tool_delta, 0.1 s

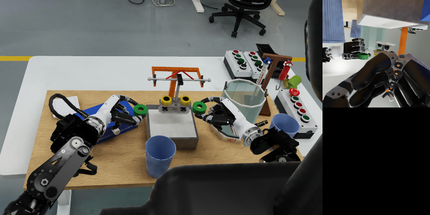R 162 566 581, -96 -14 25, 25 4 97, 37, tips -47 123 180, -51 182 196, -54 128 145, -73 134 134, -93 140 125. L 0 571 563, 92 13 36, -38 9 92, 38, tips 34 103 190, 37 177 201, 41 122 149, 63 127 142, 84 130 134. Camera 742, 7 70 71, 99 -10 0

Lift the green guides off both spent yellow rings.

R454500487504498502463 L534508522502510500462m500500500
